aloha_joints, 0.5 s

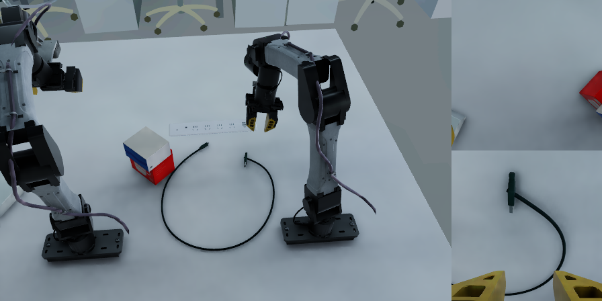R joints 19 106 89 -84 -11 24, 274 -179 141, -23 13 -96, -11 -99 -11, 29. L joints 12 77 97 -84 7 12, 272 348 318, 46 -2 -89, -2 -100 1, 94. Camera -552 -19 968, 67 -5 -74, -8 -100 0
[0.212, 1.337, 1.696, -1.471, 0.125, 0.210, 1.00, 0.329, 1.848, 1.561, -1.467, -0.195, 0.417, 0.31]

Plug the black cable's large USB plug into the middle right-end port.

[0.212, 1.337, 1.696, -1.471, 0.125, 0.210, 1.00, 0.388, 2.050, 1.618, -1.450, -0.229, 0.525, 0.30]
